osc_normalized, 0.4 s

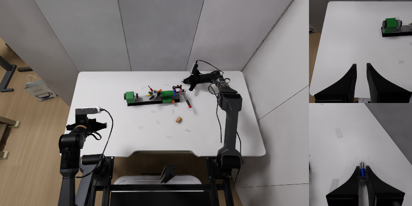R 551 -179 21, 29 71 -64, 93 -36 1, 10. L 168 317 260, 64 4 -77, 6 -100 -1, 17. Camera -126 32 1012, 46 0 -89, 0 -100 0

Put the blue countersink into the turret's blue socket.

[-0.099, 0.146, 0.326, -0.318, -0.157, 0.292, 1.00, 0.000, 0.000, 0.000, 0.000, 0.000, 0.000, 0.65]
